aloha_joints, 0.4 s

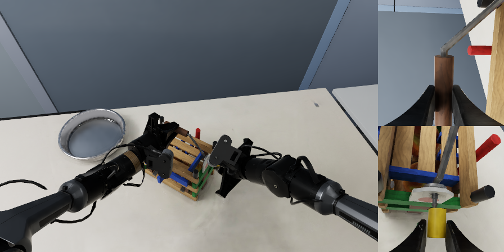R joints 31 85 -49 -1 19 -29, 350 -114 154, 54 38 -75, 77 -59 25, 16. L joints -20 105 -55 37 -36 61, 427 6 232, 66 -72 -20, -16 12 -98, 18. Camera 0 7 746, 65 -7 -76, -10 -99 0
[-0.344, 1.834, -0.962, 0.643, -0.634, 1.062, 0.18, 0.532, 1.486, -0.860, -0.011, 0.330, -0.505, 0.17]

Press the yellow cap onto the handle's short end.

[-0.344, 1.833, -0.963, 0.650, -0.632, 1.047, 0.04, 0.533, 1.483, -0.861, 0.021, 0.324, -0.544, 0.01]
